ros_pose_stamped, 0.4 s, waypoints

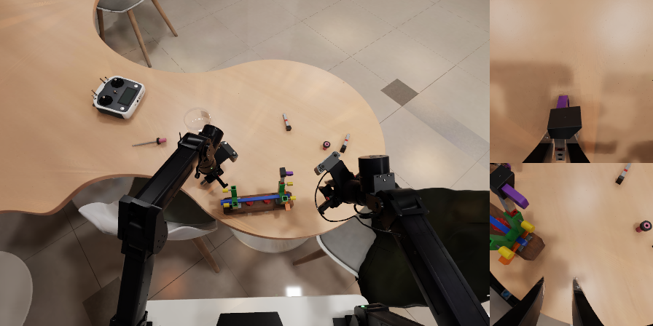R 349 -221 170, 49 37 -79, 60 -80 0, 25. L 465 113 26, 14 -4 -99, -79 -61 -8, 10. Camera 48 6 877, 48 -1 -88, -3 -100 -1
right_pose: {position: {x: 0.3492, y: -0.2210, z: 0.1702}, orientation: {x: -0.898, y: -0.296, z: -0.307, w: 0.104}}
right_gripper: {position: 0.0253}
left_pose: {position: {x: 0.4655, y: 0.1134, z: 0.0256}, orientation: {x: -0.895, y: 0.441, z: -0.072, w: 0.010}}
left_gripper: {position: 0.0099}

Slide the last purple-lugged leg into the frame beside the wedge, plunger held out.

right_pose: {position: {x: 0.3497, y: -0.2207, z: 0.1695}, orientation: {x: -0.898, y: -0.295, z: -0.308, w: 0.105}}
right_gripper: {position: 0.0307}
left_pose: {position: {x: 0.4528, y: 0.1134, z: 0.0710}, orientation: {x: -0.896, y: 0.436, z: -0.077, w: 0.015}}
left_gripper: {position: 0.0000}
